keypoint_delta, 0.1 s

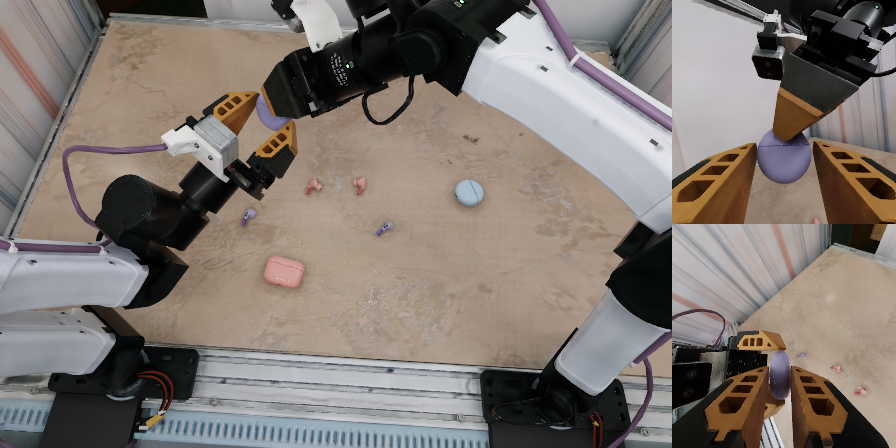R -58 414 398, -74 64 21, 56 40 72, 19. L -72 434 390, 64 -36 68, 76 13 -64, 49. Camera 716, 2 87 48, 100 -2 0

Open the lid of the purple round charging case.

R506503507495492493488493485 L500500499497499504504501499
